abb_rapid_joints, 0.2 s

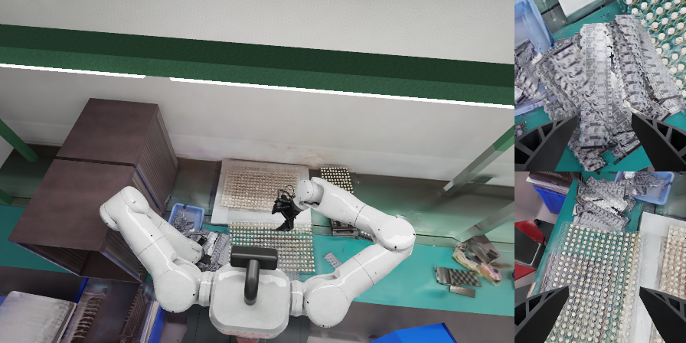R joints 24 -39 -34 -110 50 21 54, 346 -81 301, -12 46 -88, 97 26 1, 73. L joints -29 -46 91 -139 -110 -9 39, 226 250 118, 30 -1 -96, -41 -90 -11, 66. Camera -166 -7 1457, 54 2 -84, 9 -100 3
T_ROB_R: MoveAbsJ [24.0,-38.5,-34.2,-109.9,50.4,21.2,53.8], vmax, fine, tool0;
T_ROB_R: g_MoveTo 72.9;
T_ROB_L: MoveAbsJ [-29.3,-46.1,91.0,-138.9,-110.3,-9.1,39.3], vmax, fine, tool0;
T_ROB_L: g_MoveTo 65.9;

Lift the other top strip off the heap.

T_ROB_R: g_MoveTo 73.9;
T_ROB_L: MoveAbsJ [-29.1,-45.8,91.7,-138.9,-110.0,-9.9,38.8], vmax, fine, tool0;
T_ROB_L: g_MoveTo 66.4;
